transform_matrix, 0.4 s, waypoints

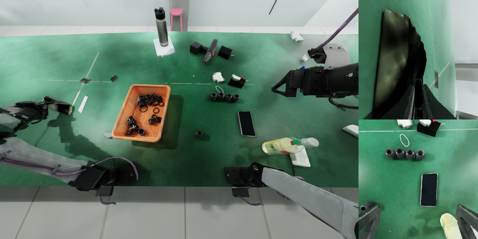R 271 -353 312, 48 1 -88, -1 -100 -2, 90. L 363 793 67, 84 29 -45, 50 -13 86, 9. Camera 53 3 569, 39 0 -92, 1 -100 0
right matrix: 0.879 -0.013 0.477 0.271 -0.020 -1.000 0.010 -0.353 0.476 -0.019 -0.879 0.312; gripper: 0.090
left matrix: -0.194 0.503 0.843 0.363 0.947 -0.127 0.294 0.793 0.255 0.855 -0.452 0.067; gripper: 0.009

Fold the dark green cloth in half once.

left matrix: -0.175 0.516 0.839 0.354 0.944 -0.156 0.292 0.796 0.281 0.842 -0.460 0.047; gripper: 0.000
